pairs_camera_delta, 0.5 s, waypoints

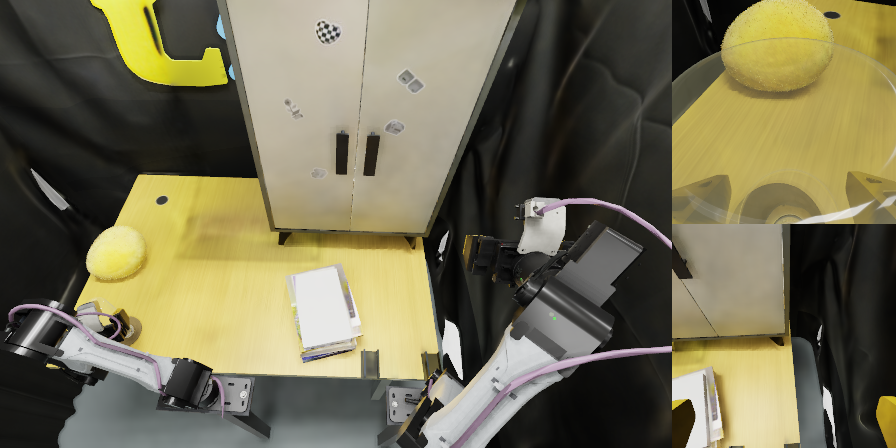R 282 33 596, 5 -36 93, 100 6 -3, 94. L -644 259 1017, -29 -47 84, 94 -29 16, 60. Camera 1123, 2 -57 -82

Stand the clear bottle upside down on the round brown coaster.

R: position x=+0 y=+0 z=+0 | L: position x=-5 y=-7 z=-7 rotation rx=+1.5 ry=-1.5 rz=+1.8 grip=-5
